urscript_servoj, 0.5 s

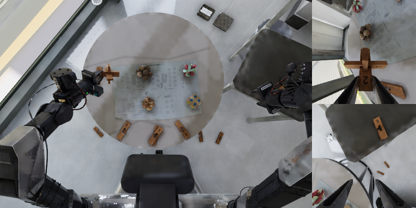R joints -15 99 -116 66 11 51, 419 -389 561, 19 3 -98, -86 -47 -18, 47. L joints -7 96 -77 -6 -12 101, 522 249 543, 70 -31 -64, -61 20 -77, 25. Camera 302 0 1161, 15 2 -99, 0 -100 -2
servoj([-0.2599, 1.7321, -2.0225, 1.1546, 0.1890, 0.8828]) # right
rq_move(129) # right
servoj([-0.1141, 1.6695, -1.3437, -0.1124, -0.2085, 1.7556]) # left
rq_move(189) # left

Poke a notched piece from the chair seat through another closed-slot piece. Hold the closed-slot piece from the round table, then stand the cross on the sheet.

servoj([-0.4135, 1.7383, -1.8679, 0.9237, 0.1626, 0.6085]) # right
rq_move(131) # right
servoj([-0.2911, 1.8198, -1.7338, 0.2382, 0.1414, 1.7582]) # left
rq_move(255) # left
